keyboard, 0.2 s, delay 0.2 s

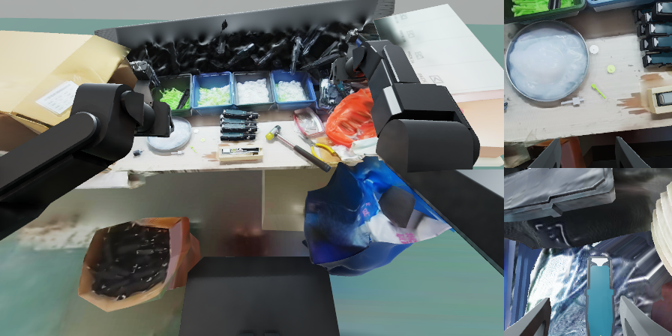R 299 427 599, -8 83 55, 99 1 13, 52. L -219 358 321, 2 87 50, 100 0 -5, 39. Base. Camera 528, 0 87 50, 100 0 0

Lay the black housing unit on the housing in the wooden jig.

R> d5 f1 s1 x1
